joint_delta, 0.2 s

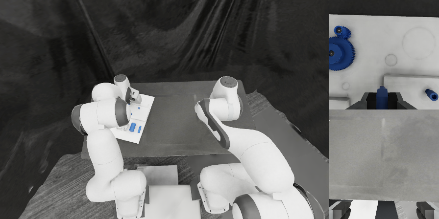R joints 1 -39 0 -158 1 120 46, 334 -243 317, 2 1 -100, -1 -100 -1, 78. L joints 5 31 -4 -119 5 151 60, 584 258 67, 0 1 -100, -30 -95 -1, 11. Camera -95 38 1197, 47 -3 -88, -7 -100 -1

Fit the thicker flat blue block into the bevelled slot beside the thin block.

R500500500500500500500501 L549481497477491501563489
